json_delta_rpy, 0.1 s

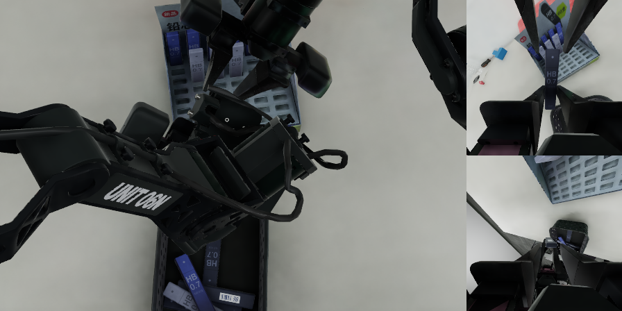R 357 -14 181, -38 53 -76, -24 -85 -47, 32. L 311 18 144, 71 12 -69, -28 -86 -43, 17. Camera -13 -13 838, 40 -2 -92, -2 -100 1

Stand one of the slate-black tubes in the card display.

{"right": {"position": {"x": -0.7, "y": 0.9, "z": -1.3}, "rotation": {"roll": -0.4, "pitch": 0.2, "yaw": -0.5}, "grip": 0.00}, "left": {"grip": 0.00}}
